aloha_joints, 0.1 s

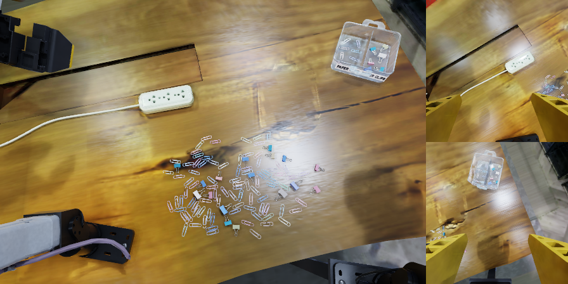R joints -12 83 94 -74 -5 -8, 322 -360 279, 47 -1 -88, -3 -100 -1, 81. L joints 13 75 86 -74 10 20, 291 345 276, 49 -7 -87, -17 -99 -2, 94. Camera 48 -1 563, 36 12 -92, 15 -99 -7
[0.221, 1.309, 1.507, -1.283, 0.181, 0.350, 1.00, -0.203, 1.441, 1.633, -1.286, -0.084, -0.147, 0.86]

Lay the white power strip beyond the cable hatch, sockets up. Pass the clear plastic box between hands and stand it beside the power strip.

[0.211, 1.301, 1.415, -1.197, 0.290, 0.490, 1.00, -0.171, 1.531, 1.610, -1.183, -0.047, -0.080, 0.79]
